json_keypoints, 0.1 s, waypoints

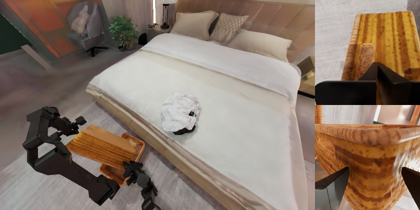R 134 294 391, -1 99 -14, -26 13 96, 68. L 69 667 529, -2 -3 -100, 100 -9 -2, 0. Camera 238 92 1154, 45 34 -82, 59 -81 -1
{"right": {"points": [135.0, 174.8, 407.2, 145.2, 288.1, 348.9, 122.0, 299.3, 433.1]}, "left": {"points": [71.2, 670.9, 649.2, 78.8, 666.1, 529.1, 58.9, 667.9, 529.5]}}

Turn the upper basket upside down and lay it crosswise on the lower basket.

{"right": {"points": [133.6, 179.6, 412.0, 147.6, 295.1, 360.8, 115.4, 302.7, 438.0]}, "left": {"points": [70.1, 672.4, 642.0, 77.9, 663.5, 522.2, 58.0, 664.9, 522.5]}}
